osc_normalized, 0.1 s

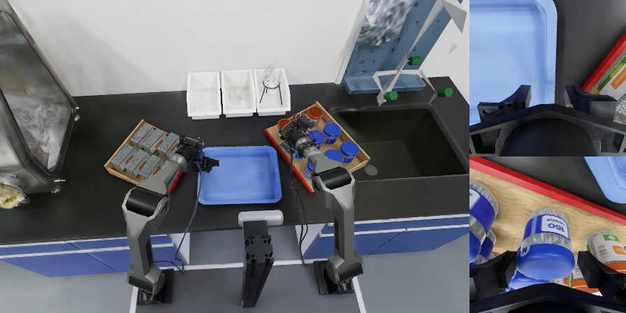R 497 -254 87, 36 -35 -86, 69 73 -1, 80. L 396 153 88, 21 -2 -98, 3 100 -1, 46. Camera -174 33 1032, 55 -2 -83, -5 -100 -1

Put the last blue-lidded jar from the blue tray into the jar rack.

[-0.005, 0.015, 0.122, 0.037, -0.022, 0.064, -0.91, 0.000, 0.000, 0.000, 0.000, 0.000, 0.000, -0.05]
